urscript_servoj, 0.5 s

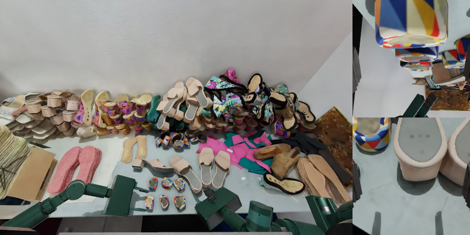R joints -96 79 23 -119 -31 81 51, 216 -122 101, 54 31 -79, 49 -87 -1, 70. L joints 95 77 -59 -93 -60 52 -111, 196 149 57, -6 -81 -59, 100 -6 -2, 72. Torso joints 19. Base. Camera 60 -1 836, 64 0 -77, 0 -100 0
servoj([-1.6744, 1.3809, 0.4055, -2.0742, -0.5402, 1.4195, 0.8969]) # right
rq_move(31) # right
servoj([1.6494, 1.3382, -1.0375, -1.6207, -1.0489, 0.9039, -1.9387]) # left
rq_move(26) # left
set_torso([0.019])
set_base([0.000, 0.000, 0.0000])

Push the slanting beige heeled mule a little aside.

servoj([-1.6727, 1.3686, 0.4055, -2.0688, -0.5329, 1.3967, 0.8980]) # right
rq_move(49) # right
servoj([1.6581, 1.3254, -1.0438, -1.6598, -1.0398, 0.9205, -1.9639]) # left
rq_move(28) # left
set_base([0.000, 0.000, -0.0007])
